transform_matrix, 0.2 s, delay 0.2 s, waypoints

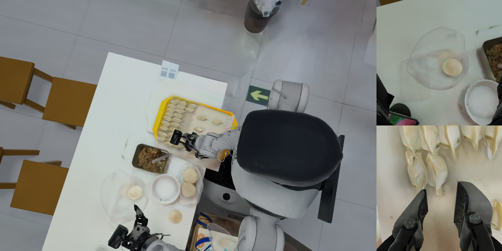R 326 -39 62, 50 -4 -87, -9 -100 0, 30. L 461 346 352, 80 -23 -56, -27 -96 1, 120. Camera 289 85 1365, 3 -15 -99, -97 -26 1
right matrix: 0.861 -0.093 0.499 0.326 -0.082 -0.996 -0.043 -0.039 0.501 -0.004 -0.865 0.062; gripper: 0.030
left matrix: 0.537 -0.273 0.798 0.461 -0.143 -0.962 -0.232 0.346 0.831 0.011 -0.556 0.352; gripper: 0.120

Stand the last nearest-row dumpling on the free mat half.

right matrix: 0.860 -0.099 0.501 0.339 -0.087 -0.995 -0.046 -0.038 0.503 -0.004 -0.864 0.040; gripper: 0.031
